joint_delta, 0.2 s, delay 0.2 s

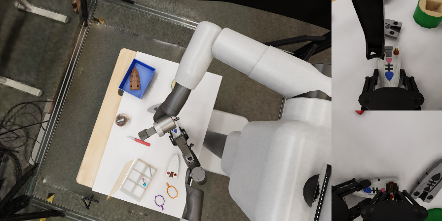R joints 74 20 -111 -92 131 49 -52, 321 -44 53, -2 -1 -100, 69 -73 0, 6. L joints -45 42 116 -112 -58 -1 40, 266 -17 48, 52 -58 -63, -74 -67 1, 48. Camera 325 -62 927, 2 -6 -100, -97 -25 -1

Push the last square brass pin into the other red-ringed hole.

R491497497509490496505494 L500500500500500500500460
